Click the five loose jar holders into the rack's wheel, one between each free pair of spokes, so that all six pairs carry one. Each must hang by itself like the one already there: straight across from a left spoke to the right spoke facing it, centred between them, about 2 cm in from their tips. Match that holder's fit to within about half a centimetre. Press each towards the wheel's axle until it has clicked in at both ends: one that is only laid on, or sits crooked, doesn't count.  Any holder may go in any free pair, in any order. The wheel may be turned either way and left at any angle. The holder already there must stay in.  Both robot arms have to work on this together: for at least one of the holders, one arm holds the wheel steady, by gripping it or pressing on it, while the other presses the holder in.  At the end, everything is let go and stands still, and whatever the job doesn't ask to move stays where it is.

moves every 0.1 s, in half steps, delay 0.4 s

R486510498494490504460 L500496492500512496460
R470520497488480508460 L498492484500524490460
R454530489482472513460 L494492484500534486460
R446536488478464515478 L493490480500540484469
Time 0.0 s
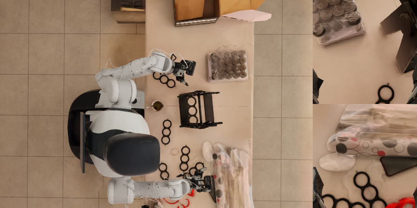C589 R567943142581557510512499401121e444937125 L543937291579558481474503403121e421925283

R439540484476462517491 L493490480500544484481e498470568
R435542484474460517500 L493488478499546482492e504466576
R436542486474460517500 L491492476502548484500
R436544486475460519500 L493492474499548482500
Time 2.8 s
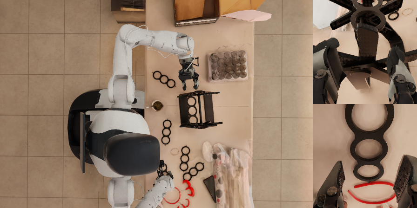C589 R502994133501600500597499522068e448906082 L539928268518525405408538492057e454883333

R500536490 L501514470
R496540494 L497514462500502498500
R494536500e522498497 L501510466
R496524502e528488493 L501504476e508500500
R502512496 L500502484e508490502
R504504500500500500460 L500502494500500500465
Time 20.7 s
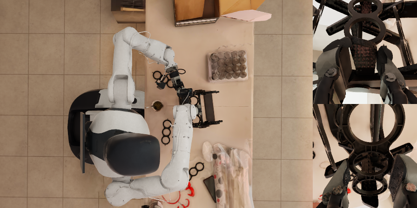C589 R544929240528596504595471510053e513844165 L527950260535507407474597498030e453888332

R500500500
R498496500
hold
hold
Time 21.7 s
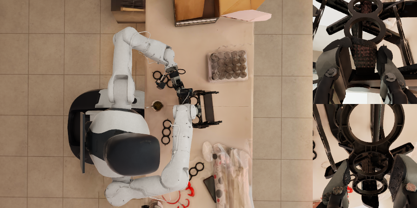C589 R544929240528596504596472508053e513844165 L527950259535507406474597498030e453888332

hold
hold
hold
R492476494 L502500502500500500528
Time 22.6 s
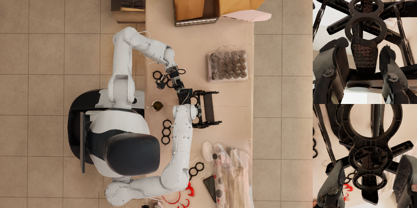C589 R542924239528596503596472508066e513841162 L528949259535507406475597497053e453887332

R524498379502536510500 L493488548501500522500
R524514377502538510500 L497478546499500530500
R518542383502538512500e495502416 L505468536499500540500
R513562394504538512500e496512426 L513462524497500548500
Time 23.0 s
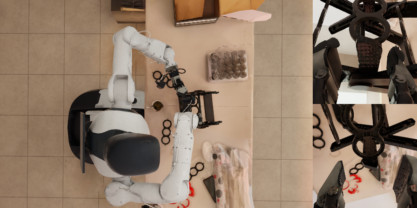C589 R543914224523597502597477491066e513836149 L527948263535507406471596497057e453884333

R507584402502538512500 L520456513496502550500
R501602410502538512500 L524458509498502550500
R497610412502536512500 L532460505497500548500
R497608408502532512500 L536462499495498548500
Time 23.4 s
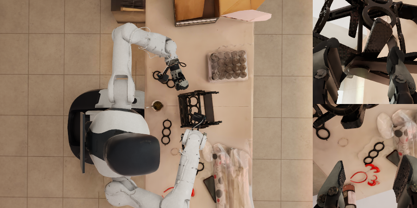C589 R547921201516599499592485464066e513837132 L528941270532515406444583494057e453876335

R497604406502526510500 L538466495495498546500
R497600404502522508500e490568434 L538468493495500544500
R497598400500518508500e484568434 L536472495497500536500
R495598400500516508500 L532476497497498528500
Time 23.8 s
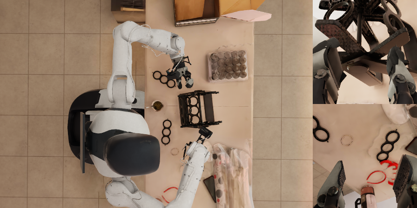C589 R549941183509600499581492441066e513846119 L534933270524523406417555492057e455873336

R497596400500514506500 L518488499498498514500
R497596398500514506500 L506498502
R497596402500514506500
R497596408500512504500e477560467 L500504502
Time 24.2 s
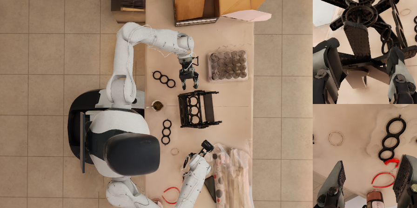C589 R550960163504600499573496431066e510858107 L540928269517526405405529490057e458876335

R496590428500510504500e483562478 L500504502
R492586450500508504500 L500504502
R495570476 L500504502
R494558490 L500504502
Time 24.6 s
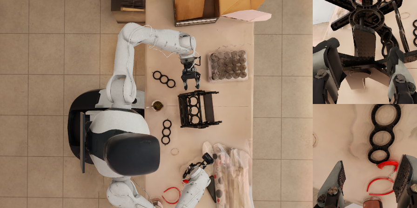C589 R550977146502600500567498426066e507866101 L541927269517526405405528490057e459877334

R496532498 L498502502
R496512498 Le504490502
hold
hold
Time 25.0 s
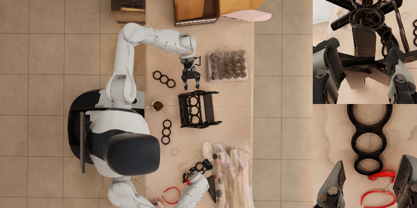C589 R550993138501600500564499423066e506876100 L541927269517526405405528490057e459877334

hold
hold
hold
hold
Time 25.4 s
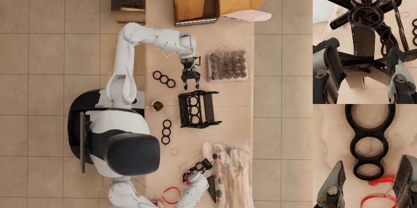C589 R550994137501600500564499423066e507878101 L541927269517526405404528490057e459877334

hold
R498518500 L502506484
R498534500 L503510470
R496538498 L503510464
R498534498 L503510466
R500522498 L503506476
R500512498 L502502486
R500504500500500500460 L502500494500500500465
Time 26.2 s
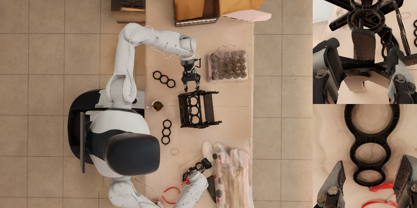C589 R550999138501600500564500423066e507880103 L541929265518526405404528490057e460878334

R500502500500500500460 L500500496500500502465
R500500500502500500460 L500500498500500502478
R500500500502500500460 L500502498500500500493
R500500500500502500460 L500502498500500500493
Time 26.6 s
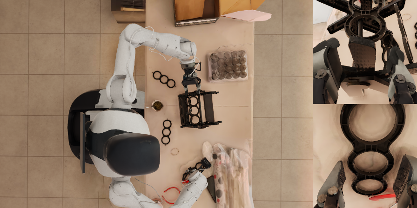C589 R550999137500600500564500423060e508882104 L542930262517526405404528490051e460879334

L500502498500500500493
hold
hold
hold
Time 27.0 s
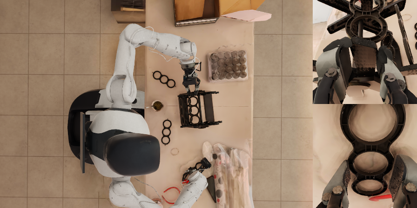C589 R550999137500600500564500423053e507882104 L542930261518526405404527490030e460879334

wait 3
R500470504 L492504500502500492490
R500438506500498500490 L484508498501500482490
R513406522500492496490 L474514499503502472490
R515390536500486494490 L470518499505502466490
R518382559500480492490e494452486 L468520499505500464490
R520382569500478490490e498458494 L468522499503500464490
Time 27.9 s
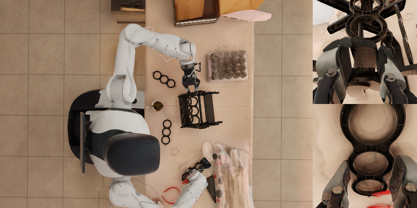C589 R548999138499600500564500423053e507880103 L541930261519526405406532490030e460879334

R518384581502476490490 L470524499503502464490
R518384579500474490490 L474526499503502464490
R518384581500474490490 L476528499505502464490
R518384579498474490490 L478528499503502464490
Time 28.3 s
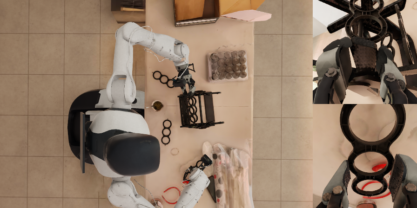C589 R550978146502600498572497431053e506870100 L536934260526523406418556491030e456875335

R518384579498474490490e515458534 L480530499503500464490
R518384581500474490490e513458538 L482532499503500464490
R519384583500474492490 L486532498503500464490
R518384579498474490490 L490534500503500464490
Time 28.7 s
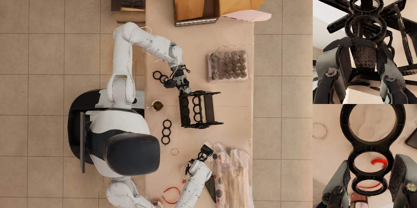C589 R552953164508600498584492446053e509859105 L531940260531517406440580494030e455877335

R515392584500474490490 L492528500503500470490
R509400588500474490490 L496522500503500478490
R497424598498474490490e504442576 L498512502502500490490
R483444607498474490490e503444586 L500504502
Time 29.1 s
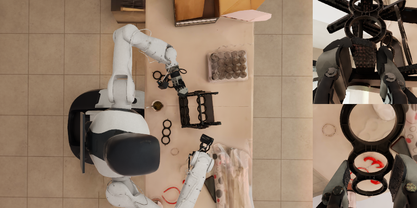C589 R555930180513599498592487463053e512850114 L528947259535510407465593497030e454882334

R471470613498474490490
R464486621498474492490
R456494627498474492490
R456496627498474492490e489484610
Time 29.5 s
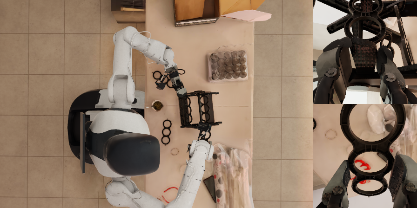C589 R553915200518598500597482481053e514841129 L527949259536507407474596497029e453886332

R465506611498478494490e485488599
R477512591498482492490
R490522558500488494490
R495528536500492498490
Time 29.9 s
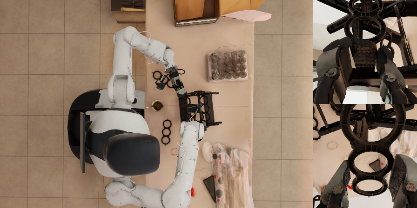C589 R544914225522597503597478500053e514838148 L527949259536507407474596497029e453886332

R502518514
R502506504
R504500500
hold
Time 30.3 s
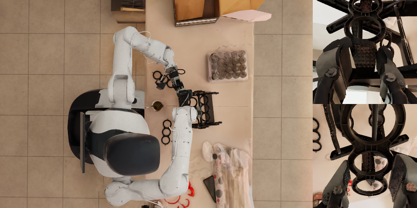C589 R541918239526597504596474509053e512838161 L527950259536507407474596498029e453886332

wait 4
R504516498
R508532496500502498490
R508540496
R504538500
R504530502
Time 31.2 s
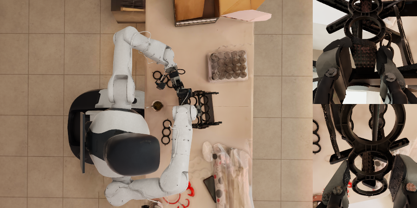C589 R542919240526596505596474510053e512840162 L527950259536508407474596498029e453886332

R504522500
R504518500500498500490
R506516500
R504512500
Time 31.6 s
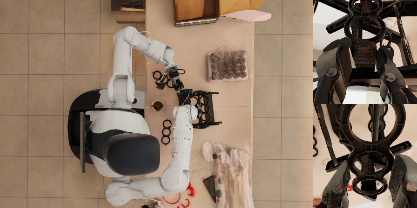C589 R543926239527596504596473509053e513843163 L527950259536508407474596498029e453886332

R502512498
R498506498500502500490
R498504498500508500490
R498504498500504500490
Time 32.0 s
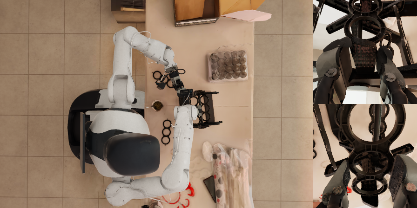C589 R544929240527596505596473510053e514844164 L527950260536508407474596498029e453886332

R500504500500498500490
R498500500
R498498498
hold
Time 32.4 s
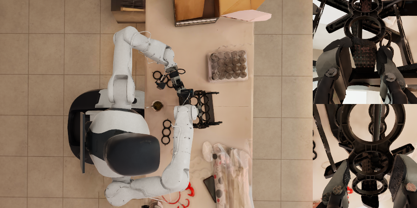C589 R544929239527596504596473508053e514844164 L528950260536508407474596498029e453886332

hold
hold
hold
R500498500500500500515
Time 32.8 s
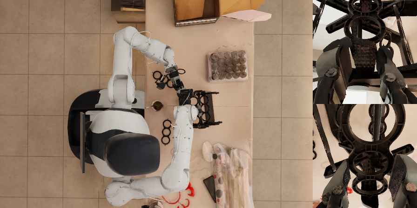C589 R544929239527596505596473509053e514844164 L527950260536508407474596498029e453886332

R500498500500500500515
R500498500500500500512
hold
hold
hold
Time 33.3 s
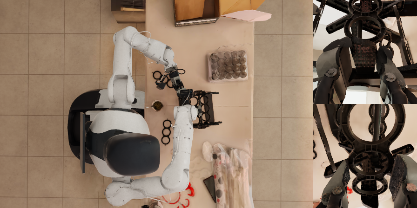C589 R544929239527596505596473509059e514844164 L527950260536508407474596498029e453886332

hold
R492474496 L500500500500500500528
R486448494 L500500500500500500528
R491436476500502502500 L500502500500500500520
R497438456
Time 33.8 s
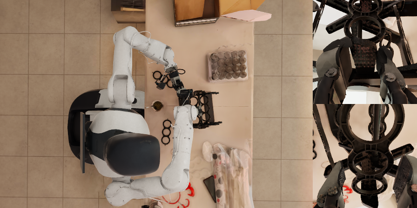C589 R544929239527596505596473509066e514843163 L527950260536508407474596498029e453886332

R510454426500504502500 L497496520500500504500
R515470403500504506500 L491492538500500510500
R517492391500506508500 L495484544501500522500
R515508390500508506500e491484408 L501476538499500530500
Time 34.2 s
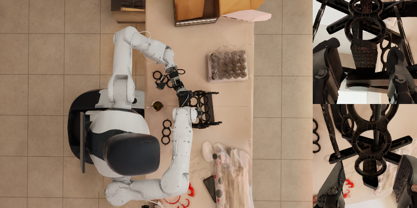C589 R542918234525597504596474508066e513838156 L527949259535507407474597497056e453885333

R493532406498506508500e490490426 L511464524497500540500
R476546423498506508500 L518458511497500548500
R448572448498506508500 L524454505497500548500
R431588462498506508500 L528456505495500548500
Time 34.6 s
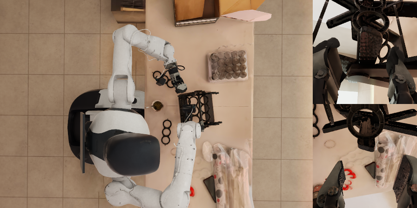C589 R544915216522598504597478505066e513835141 L526946266534510407463593496056e453881334

R415598471498504510500 L532458503495500548500
R415600473498504510500 L538460501495500548500
R415602475498504510500 L540464503495500546500
R413602475498504510500e524568495 L542466501495500542500
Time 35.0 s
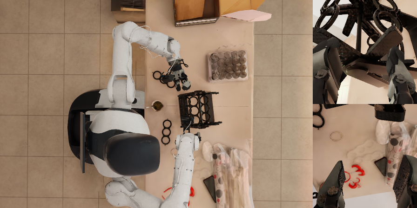C589 R536928202517599502599483500066e513837130 L530937268529519406429570493056e455873336

R415602477498502512500e524578499 L536472501497498534500
R413602481498504514500 L532474501499498528500
R434604494498506510500 L518488503500500516500
R446608508498504510500 L510494502
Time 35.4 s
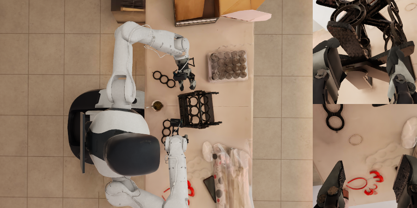C589 R520947197512599501599488496066e516845130 L537931268520525405408539491056e457874335

R469610521498504510500e511598538
R483610531498504508500e505604538
R491602528498504508500
R493592524500502506500
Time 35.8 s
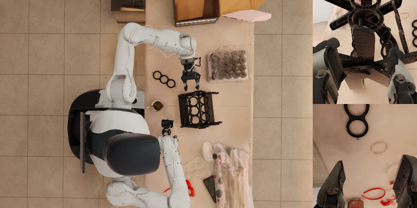C589 R507968197505600501600495492066e519861133 L541927268517526405404527490056e459877334

R498572512
R494558502
R496532500
R496512500
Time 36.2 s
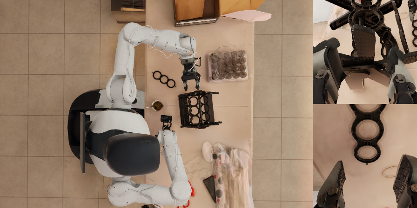C589 R506985202501600501600499490066e520876140 L541927268517526405404527490056e459877334

R498502500
hold
hold
hold
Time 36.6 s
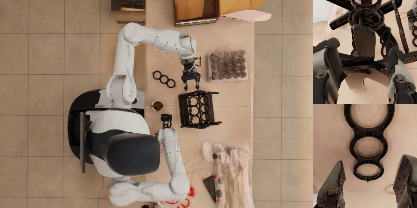C589 R506995203500600501599500490066e519883143 L541927268517526405404527490056e459877334

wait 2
R496518500 L502506486
R496534500 L503510470
R496538498 L503508464
R498534498 L503506468
R498522500 L503502478
R500512500 L502500486
R500506502500498500460 L502498494498500500466
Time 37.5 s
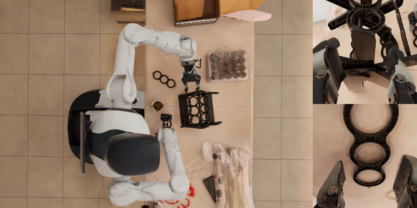C589 R505999203500600501599500490066e519885144 L541929265517527405404527490056e460879334

R500502500500498500460 L500498496498500500466e504492502
R500500500500500500460 L500498498500500500478e504490502
R500500500500500500460 L500498500500500500493
R500500500500500500460 L500498500500500498492
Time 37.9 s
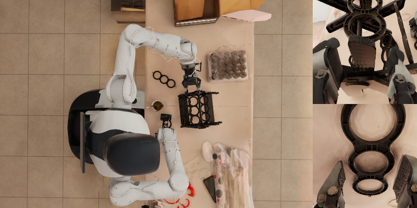C589 R505999203500600501599500490060e518888145 L542930261517527405404527491050e461880333

L500498500500500498492
hold
hold
hold
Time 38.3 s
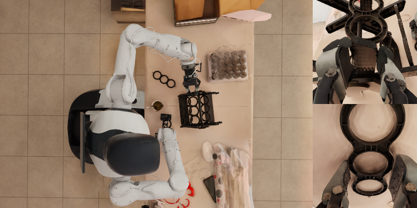C589 R505999203500600501600500490053e518888145 L542930260517526405404526490030e461880333

hold
R500470498 L492502500500500490490
R500438498 L486506498501500482490
R506402496 L476510497503500474490
R506382492502498496490 L470514497503500464490
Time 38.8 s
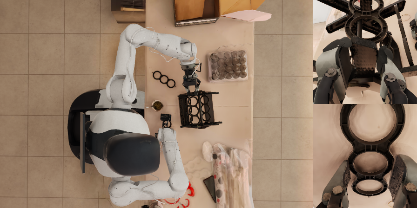C589 R505999203500600501600500490053e518886144 L542930260517527405404527490030e461879334

R506370486502496492490 L468520497503502464490
R503366480502496492490e498432438 L470522495501502464490
R505366478502494492490e492438432 L472524493501500464490
R503368480504496494490 L472524495503500464490
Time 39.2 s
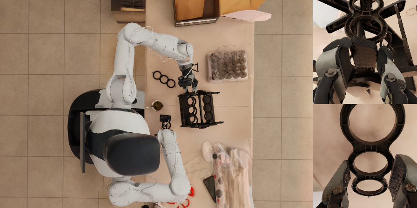C589 R504989201500600500600500491053e520879140 L539932260522525406410543491030e459877335

R519374479502496492490 L474526495503502464490
R539382479502496490490 L478528497503502464490
R567396482502496490490 L482530497503500464490
R590406483502496492490 L484532496503500464490
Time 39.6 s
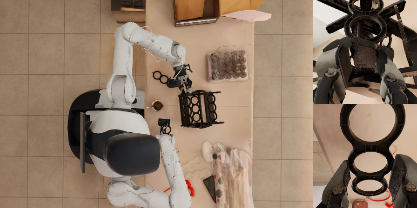C589 R503959196504600500600496494053e519862128 L533938260529520406429570493030e456875335

R608414483502498490490 L488534496501500464490
R616418484502498490490 L490534496501500462490
R616420484502498492490 L494528498501500470490
R616422484504500492490e480456493 L498522498501498478490
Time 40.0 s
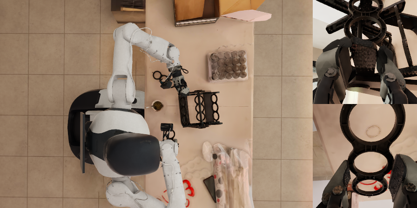C589 R512941191508600500600492499053e515851119 L529943259532515407448586496030e455878335

R596432503502500490490e486452516 L500512500502498488490
R581440520500498490490
R542460559500496492490
R519472587502498492490
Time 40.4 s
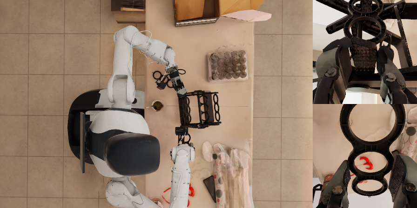C589 R537923188513599502599487502053e511843115 L527949259535508407473596498030e454885333

R490486616500494494490e515472604
R480494627500494494490e510474616
R478496631500494492490
R478496631500494492490
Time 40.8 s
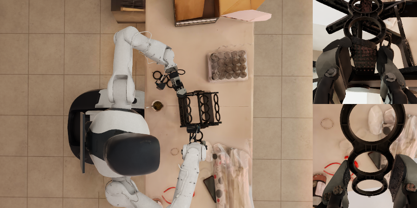C589 R547914198519598503598481504053e511837125 L527950259535508407474597498030e454886332

R479506615500494494490
R483516597
R494522564502498498490
R499526540e493508542
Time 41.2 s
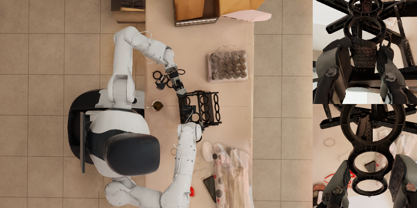C589 R544914221523597503597477506053e513835144 L527950259535508407474597498030e454886332

R502518516e495500522
R504504502
R504498500
hold
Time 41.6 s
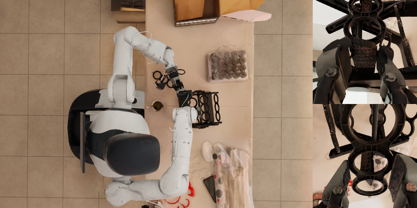C589 R541918239525597505596475509053e512838160 L527950259535508407474597498030e454886332

hold
hold
R500516500500500496490
R500536500500500494490
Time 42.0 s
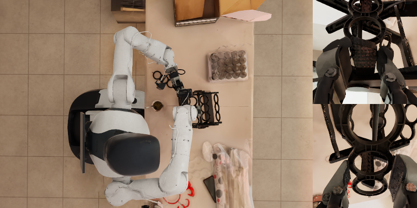C589 R541919239525597505596475509053e512838162 L527950259535508407474597498030e454886332

R500542498
R504538500
R506528500
R504524500
R504520500498498500490
R506518500
